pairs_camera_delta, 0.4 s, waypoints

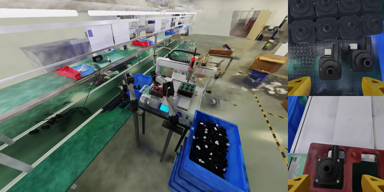R 176 -183 1325, 31 5 95, 92 25 -31, 53. L -298 -40 1468, -29 49 83, 59 -59 55, 53. Camera 1052, 0 -77 -64

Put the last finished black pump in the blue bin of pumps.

R: position x=-8 y=-4 z=+11 rotation rx=+1.3 ry=+1.7 rz=+0.3 grip=-1 | L: position x=+3 y=+23 z=+4 rotation rx=-1.5 ry=+0.9 rz=-1.1
